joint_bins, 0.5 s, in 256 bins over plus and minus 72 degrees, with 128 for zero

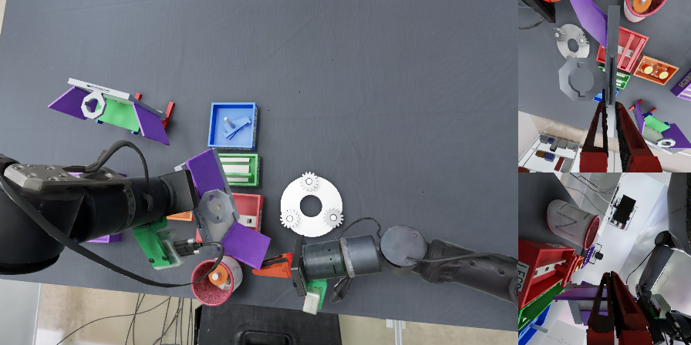R joints -3 115 -50 62 -31 135, 200 -114 161, -20 97 -13, -40 4 92, 0. L joints -52 171 -57 2 85 52, 326 -16 265, 15 -10 -98, -21 97 -12, 12. Camera 297 -210 676, 13 19 -97, 1 -98 -19

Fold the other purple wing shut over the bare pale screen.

142 130 119 136 119 133 0 128 128 128 128 128 128 0
